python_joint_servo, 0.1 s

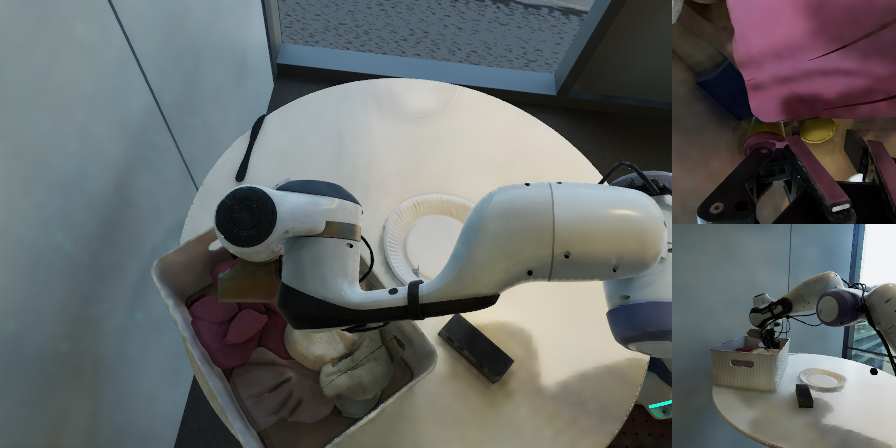R joints 3 42 -8 -63 -17 110 88, 778 -111 76, 9 -35 -93, 99 8 6, 45. Camera 629 255 865, 4 -46 -88, -100 -8 0
arm.servo_j([0.049, 0.730, -0.136, -1.094, -0.289, 1.924, 1.541])
arm.gripper.move(0.045)

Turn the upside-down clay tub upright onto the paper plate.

arm.servo_j([0.058, 0.711, -0.144, -1.123, -0.296, 1.927, 1.543])
